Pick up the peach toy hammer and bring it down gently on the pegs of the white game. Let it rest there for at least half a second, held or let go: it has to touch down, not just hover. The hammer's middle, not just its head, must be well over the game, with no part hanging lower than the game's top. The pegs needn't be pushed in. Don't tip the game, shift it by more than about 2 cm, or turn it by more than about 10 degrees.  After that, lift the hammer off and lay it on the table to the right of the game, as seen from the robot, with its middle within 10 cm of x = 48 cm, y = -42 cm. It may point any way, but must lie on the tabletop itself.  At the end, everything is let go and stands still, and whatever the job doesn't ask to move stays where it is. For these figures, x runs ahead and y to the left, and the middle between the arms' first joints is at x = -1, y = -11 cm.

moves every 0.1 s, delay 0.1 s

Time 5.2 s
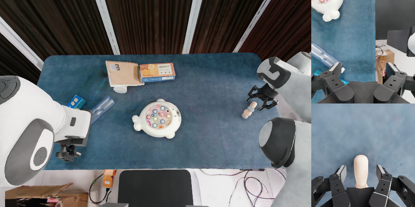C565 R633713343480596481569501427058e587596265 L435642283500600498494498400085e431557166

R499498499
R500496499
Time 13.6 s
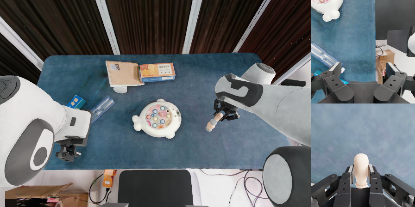C565 R579706323479596480569501428026e567568248 L435642283500600498494498400085e431557166

R500518505
R500511506
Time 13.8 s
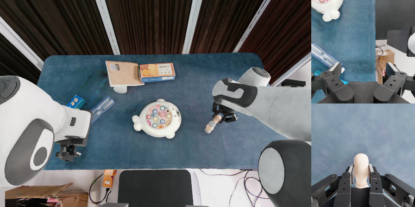C565 R578710323479596480570500428026e567569250 L435642283500600498494498400085e431557166

R500509506
R500506506
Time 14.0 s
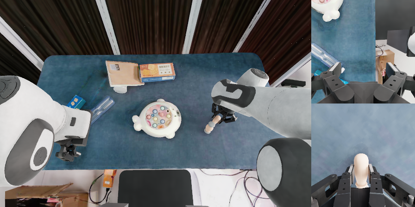C565 R578711323480596480570500428026e567570251 L435642283500600498494498400085e431557166

R500504506
R500503505
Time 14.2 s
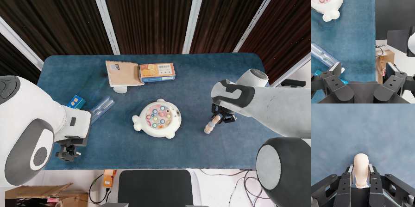C565 R578712323480596480570500428026e567570251 L435642283500600498494498400085e431557166

R500502505
R500502505
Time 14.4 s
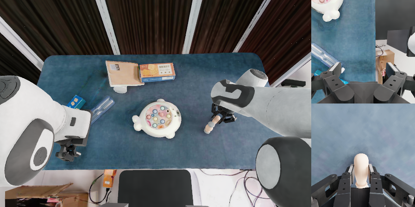C565 R578712323480596480570500428026e567571251 L435642283500600498494498400085e431557166

R500502505
R500502504
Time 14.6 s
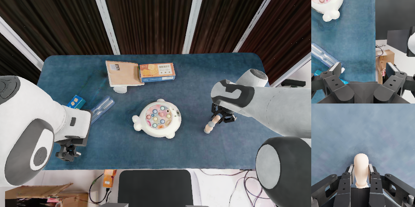C565 R578712323480596481570501428026e567571251 L435642283500600498494498400085e431557166

R500501502
hold
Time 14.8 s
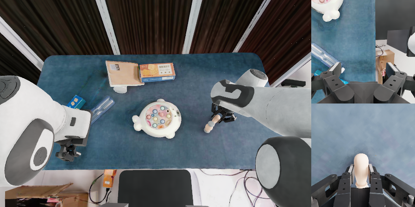C565 R578712324480596482570501428026e567571251 L435642283500600498494498400085e431557166

hold
R500501501500500500540
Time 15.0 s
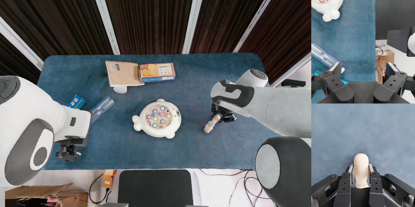C565 R578712324480596482570501428026e567571251 L435642283500600498494498400085e431557166

R500500500500500500540
R500499500500500500540
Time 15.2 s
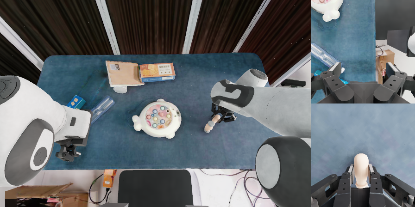C565 R579712324480596482569501428035e567571251 L435642283500600498494498400085e431557166

R500498500500500500540
R503483502499500500537
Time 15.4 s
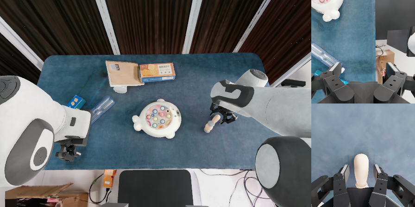C565 R579712324480596483569501428060e567571251 L435642283500600498494498400085e431557166

R506469505499500500525
R510445508499500500513
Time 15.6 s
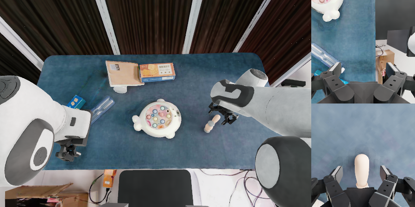C565 R579711326480596483570502428084e567570251 L435642283500600498494498400085e431557166

R515425509
R518417507
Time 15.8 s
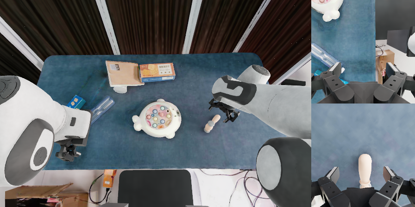C565 R579706328479596483570503428084e567569250 L435642283500600498494498400085e431557166

R520417504
R517441497498500497500
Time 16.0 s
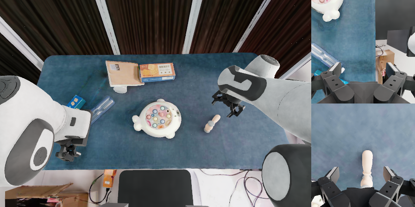C565 R581695331478596484570504429085e567566246 L435642283500600498494498400085e431557166

R514466491497501497500
R510487488496501496500
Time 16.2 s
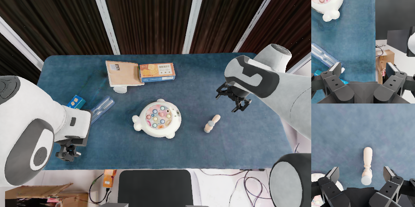C565 R582684333477596486570506429085e567563242 L435642283500600498494498400085e431557166

R509497486495501496500
R508499487495501496500
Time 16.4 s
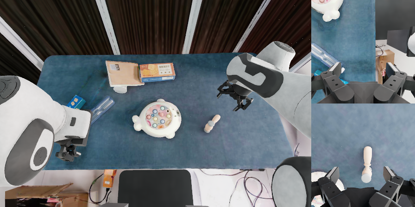C565 R582684333477596486570506429085e567563242 L435642283500600498494498400085e431557166

R508498487496501496500
R507498490497501497500
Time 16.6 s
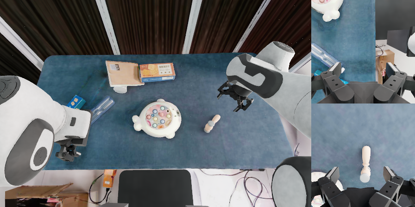C565 R583684331479596483570503429085e567563242 L435642283500600498494498400085e431557166

R505497493
R503497495
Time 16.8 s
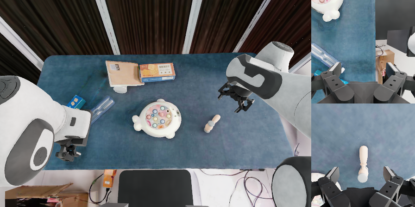C565 R584684331480596482570501429085e567563242 L435642283500600498494498400085e431557166

R501497496
R500497497
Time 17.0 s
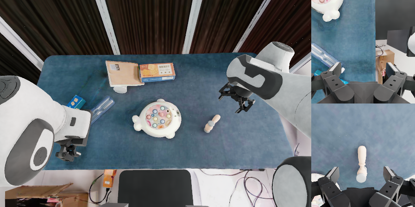C565 R585684330480596482570500428085e567563242 L435642283500600498494498400085e431557166

R499497498
R499497498
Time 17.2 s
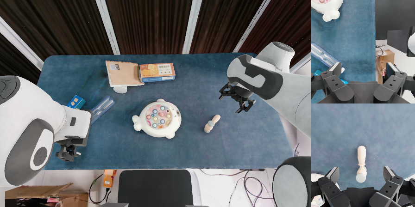C565 R585684330480596482570501428085e567563241 L435642283500600498494498400085e431557166

R499498498
R499499499
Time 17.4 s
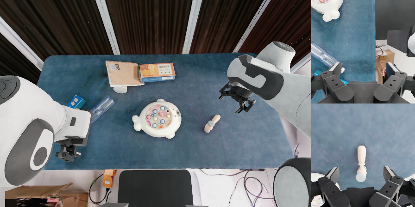C565 R585683330480596482570501428085e567562241 L435642283500600498494498400085e431557166

hold
hold
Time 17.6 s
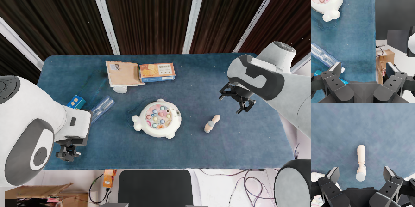C565 R584683329480596482570501428085e567562241 L435642283500600498494498400085e431557166

hold
hold
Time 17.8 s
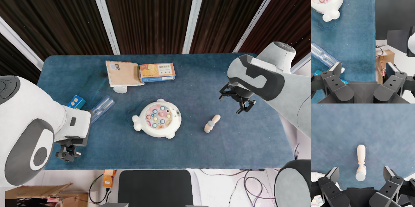C565 R584683329480596482570501428085e567562240 L435642283500600498494498400085e431557166

hold
hold
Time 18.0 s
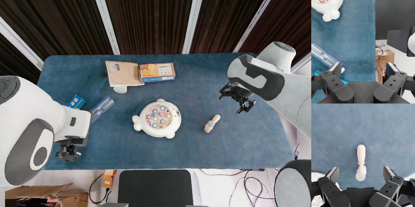C565 R584683329480596482570501428085e567562240 L435642283500600498494498400085e431557166

hold
hold
